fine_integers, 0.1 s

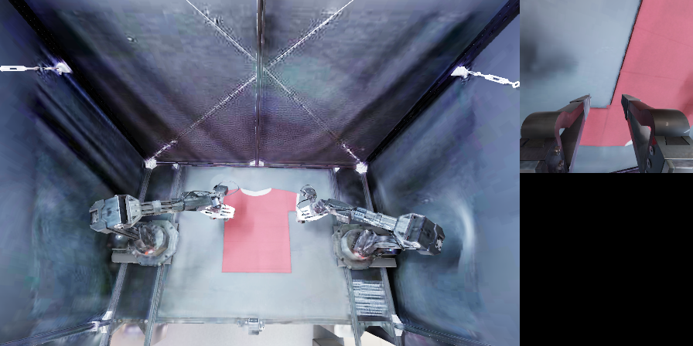R 112 -214 80, 2 34 -94, -26 91 32, 35. L 110 153 75, 2 -17 -98, 18 97 -17, 32. Camera -172 5 1140, 44 -2 -90, 1 -100 3
11155,-21358,8008,-3895,30119,5206,3518,11038,15310,7527,2819,30842,-2666,3155

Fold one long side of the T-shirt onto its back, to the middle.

5987,-23317,7501,-447,31109,4838,3596,5912,15499,5527,-861,31347,-1389,3716
